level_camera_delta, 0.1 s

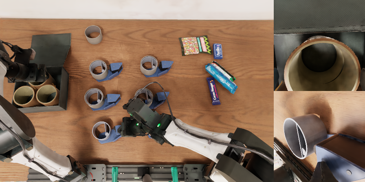R -60 713 85, -70 71 -6, 71 71 4, 0. L -418 675 304, 1 96 28, 100 -2 4, 93. Camera 777, 1 94 33, 100 -1 0

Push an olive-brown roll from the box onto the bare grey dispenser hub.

R506510496498500496501 L502521501497499500501
